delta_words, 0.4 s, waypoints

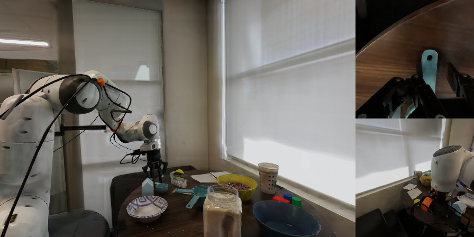R -114 373 880, 11 99 -13, 87 -4 49, 37. Camera 392, 0 5 100, 100 2 0

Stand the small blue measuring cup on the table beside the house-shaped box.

R right 14 up 44 near 17 tipaway 1 ccw 6 tipleft 1 open 1
